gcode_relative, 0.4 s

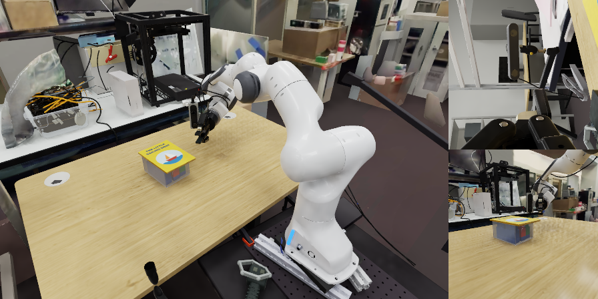R 518 98 149, -66 75 -5, 2 -4 -100, 35. Camera -309 514 693, 70 -46 -55, -55 -84 0

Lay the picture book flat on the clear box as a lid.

G91 G1 X0.5 Y0.8 Z0.0 A0.2 B0.1 C-0.1 S34.1
